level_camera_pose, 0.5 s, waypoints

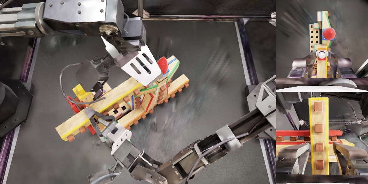R -113 502 167, -78 -2 62, 1 -100 -1, 40. L 8 453 261, 20 97 16, 60 1 -80, 27. Camera 729, 0 91 41, 100 0 0
R472625292422498562501400499040 L502613315520597516560501420027

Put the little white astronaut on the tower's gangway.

R472625292422499562501400499039 L502615315521596516561500420000
